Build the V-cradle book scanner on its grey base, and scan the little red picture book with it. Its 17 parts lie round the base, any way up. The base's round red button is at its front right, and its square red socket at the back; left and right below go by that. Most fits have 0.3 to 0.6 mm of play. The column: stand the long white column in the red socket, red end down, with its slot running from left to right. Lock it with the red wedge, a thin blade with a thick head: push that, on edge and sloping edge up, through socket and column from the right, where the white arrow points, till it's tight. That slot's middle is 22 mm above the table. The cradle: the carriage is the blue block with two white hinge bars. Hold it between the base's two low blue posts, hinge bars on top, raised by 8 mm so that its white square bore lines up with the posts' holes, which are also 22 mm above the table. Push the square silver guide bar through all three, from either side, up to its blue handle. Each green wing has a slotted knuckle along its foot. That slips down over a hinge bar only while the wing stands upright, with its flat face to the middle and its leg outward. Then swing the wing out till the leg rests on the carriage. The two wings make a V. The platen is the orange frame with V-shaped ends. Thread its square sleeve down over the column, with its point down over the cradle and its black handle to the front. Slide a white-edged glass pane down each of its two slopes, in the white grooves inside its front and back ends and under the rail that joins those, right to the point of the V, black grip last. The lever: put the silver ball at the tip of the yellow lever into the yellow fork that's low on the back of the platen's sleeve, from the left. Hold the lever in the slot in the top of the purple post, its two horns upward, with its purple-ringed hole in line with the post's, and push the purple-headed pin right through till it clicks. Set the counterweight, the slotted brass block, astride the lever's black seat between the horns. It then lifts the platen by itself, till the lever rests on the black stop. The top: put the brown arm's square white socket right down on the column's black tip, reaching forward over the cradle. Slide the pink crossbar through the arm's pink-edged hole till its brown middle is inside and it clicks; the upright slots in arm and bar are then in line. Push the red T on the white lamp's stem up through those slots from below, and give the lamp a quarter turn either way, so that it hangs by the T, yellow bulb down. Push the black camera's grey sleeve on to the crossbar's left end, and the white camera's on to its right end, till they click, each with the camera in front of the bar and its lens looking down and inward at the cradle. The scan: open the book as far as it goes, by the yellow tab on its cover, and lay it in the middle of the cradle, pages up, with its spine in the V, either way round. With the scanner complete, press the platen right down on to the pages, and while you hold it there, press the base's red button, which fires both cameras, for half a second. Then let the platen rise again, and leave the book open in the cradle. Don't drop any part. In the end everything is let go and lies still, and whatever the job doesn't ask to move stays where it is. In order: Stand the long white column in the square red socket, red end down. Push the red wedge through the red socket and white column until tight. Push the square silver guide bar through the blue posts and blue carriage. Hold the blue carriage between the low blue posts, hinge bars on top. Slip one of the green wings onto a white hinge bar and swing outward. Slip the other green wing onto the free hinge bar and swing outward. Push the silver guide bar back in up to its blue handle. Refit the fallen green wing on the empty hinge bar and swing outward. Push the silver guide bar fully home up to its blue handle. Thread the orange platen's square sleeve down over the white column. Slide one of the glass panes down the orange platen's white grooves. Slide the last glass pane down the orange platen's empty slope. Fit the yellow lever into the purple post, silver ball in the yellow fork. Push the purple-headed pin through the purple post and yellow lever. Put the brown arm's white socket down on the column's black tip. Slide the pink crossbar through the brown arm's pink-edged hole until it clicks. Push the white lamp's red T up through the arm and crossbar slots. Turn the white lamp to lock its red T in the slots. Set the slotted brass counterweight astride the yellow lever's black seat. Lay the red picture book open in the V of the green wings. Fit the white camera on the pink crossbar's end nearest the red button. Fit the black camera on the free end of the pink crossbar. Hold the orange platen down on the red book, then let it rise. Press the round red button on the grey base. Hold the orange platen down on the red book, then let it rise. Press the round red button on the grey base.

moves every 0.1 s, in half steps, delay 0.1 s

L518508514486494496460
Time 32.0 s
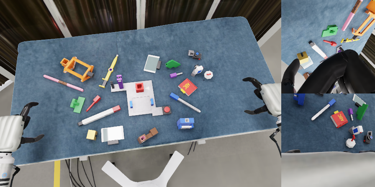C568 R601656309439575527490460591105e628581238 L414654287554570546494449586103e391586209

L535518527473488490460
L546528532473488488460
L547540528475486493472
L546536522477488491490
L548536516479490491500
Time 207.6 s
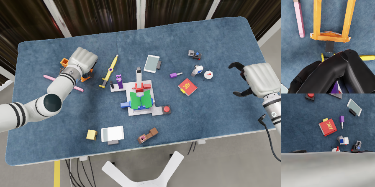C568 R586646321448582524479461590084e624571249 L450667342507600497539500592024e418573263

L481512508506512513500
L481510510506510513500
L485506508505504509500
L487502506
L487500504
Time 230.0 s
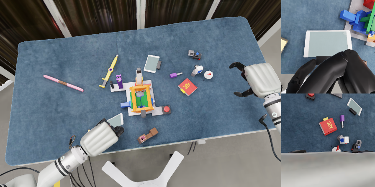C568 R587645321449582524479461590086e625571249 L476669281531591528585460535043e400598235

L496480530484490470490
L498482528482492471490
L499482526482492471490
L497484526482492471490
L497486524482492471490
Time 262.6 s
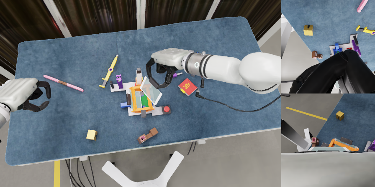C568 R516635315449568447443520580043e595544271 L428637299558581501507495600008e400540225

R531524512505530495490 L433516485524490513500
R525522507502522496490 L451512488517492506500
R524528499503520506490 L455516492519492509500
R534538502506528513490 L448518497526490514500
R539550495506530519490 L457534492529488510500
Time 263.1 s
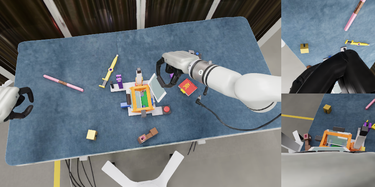C568 R523640318438569463463516592043e596547272 L413640297548585521501475597009e394551221

R531548492507526525490 L472538496531490510500
R519532490502516516490 L490526497516494504500
R515528490500512518490 L500508498
R511524493505512523490 L500496502
R519534490502514518490
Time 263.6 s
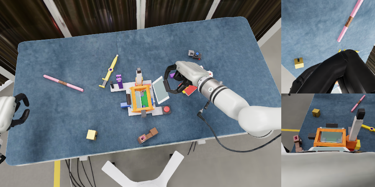C568 R529648317421558478477505597043e608568271 L408646297542583537497461592009e390567218

R511528491501512520490e537580462
R505522493503512523490
R507522493501512522490
R502514496500506512490
R498512498
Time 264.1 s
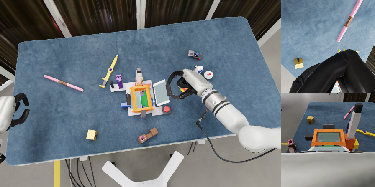C568 R531654316410543488487500599043e616586263 L408646297541583537497461592009e390567218

R490506499
R488508498
R486510498
R492506499
R496502499
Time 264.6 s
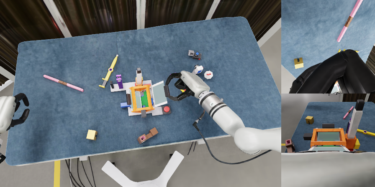C568 R529656315410542489487500599043e615590263 L408646297541583537497461592009e390567218

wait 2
R498502498
R499504496
R494508497
R490508499
R490506499
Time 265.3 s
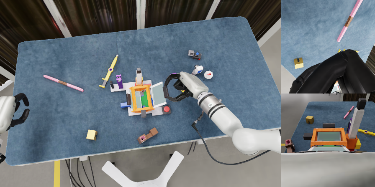C568 R528657315410542489487500599043e614591263 L408646297541583537497461592009e390567218

R490504499
R492506499
R490508499
R488510498
R490508497
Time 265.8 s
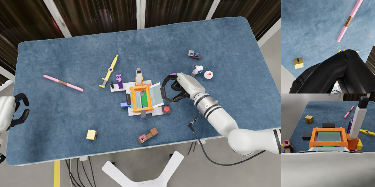C568 R526659315410542489487500599043e613594264 L408646297541583537497461592009e390567218

R490508497
R488510498
R488508498
R490508499
R490510499
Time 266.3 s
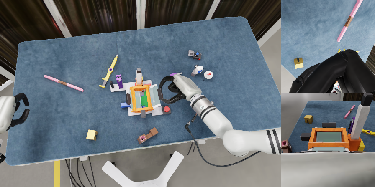C568 R523661315410542489487500599043e611597265 L408646297541583537497461592009e390567218

R490508499
R490508499
R488508498
R488508496
R488508496
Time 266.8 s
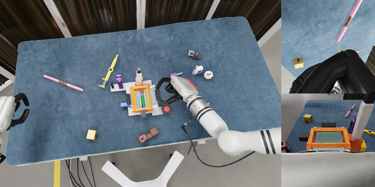C568 R521663314410542489487500599043e609599266 L408646297541583537497461592009e390567218

R488510498
R490508499
R492508499
R492506499
R492506497
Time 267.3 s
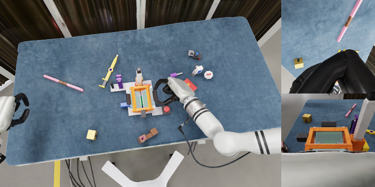C568 R519665314410542489487500599043e607602266 L408646297541583537497461592009e390567218

R494506499
R496504499
hold
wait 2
R498500498500498500526
R498500498500498500526
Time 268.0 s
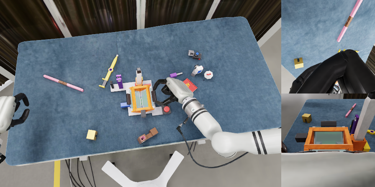C568 R518666314410542489487500599044e606603266 L408646297541583537497461592009e390567218

R500500498500498500519
R502500502500500500506
hold
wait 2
R514492502
R524486503
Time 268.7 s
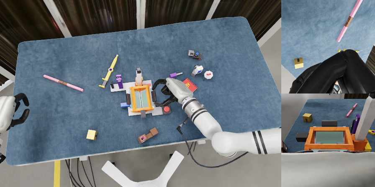C568 R518666314410542488486500599056e606602266 L408646297541583537497461592009e390567218

R522490503
R518492502
R518492500
R518492502
R516494502
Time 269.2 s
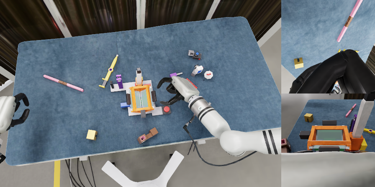C568 R523663314410542488486500599056e610598265 L408646297541583537497461592009e390567218

R514494502
R514494502
R514492502
R510494501
R504498501
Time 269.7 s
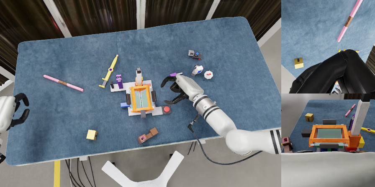C568 R526662315410542488486500599056e612595264 L408646297541583537497461592009e390567218

hold
hold
hold
R524490503505504493500 L518510520498504500540
R547482508510508485500 L535520541494508499540
R561482512511510481500 L546528548490510499529
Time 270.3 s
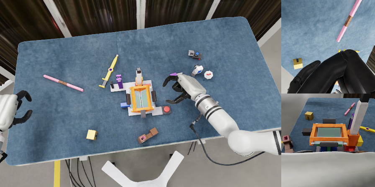C568 R529660315412546490488498599056e614594263 L410647299542584535499462592036e390568221

R561484510511508481500 L544532546488512498515
R559484510510508483500 L545534544488512496508
R561488508511506481500 L545534544488512496500
R564488506511506481500 L547536544486514496500
R566488507512506481500 L547536544484516496500
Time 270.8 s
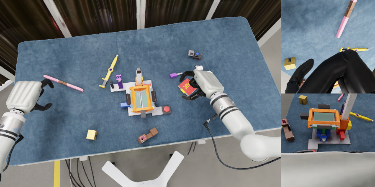C568 R544656318420560501493489599056e618587260 L421655311547586521509471595054e393570232

R542494503507504489500 L529522528490510499500
R542496501507502489500 L529522526490510499500
R556492501512500485500 L536534535486512498500
R570492503512502481500 L547538542484516498500
R546498502508502487500 L533524526490510499500
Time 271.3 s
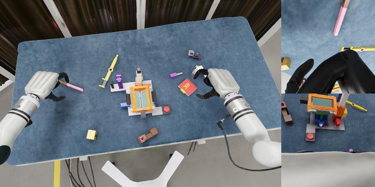C568 R557654319428569509493480598056e622583255 L431663321550586506519482597054e398572242

R544496502509500489500 L531522526492508501500
R556492501512498485500 L538532535488510498500
R572492501514500482500 L549536543488514500500
R544496500510500487500 L531524526494510501500
R546496500507500489500 L531524524494506501500
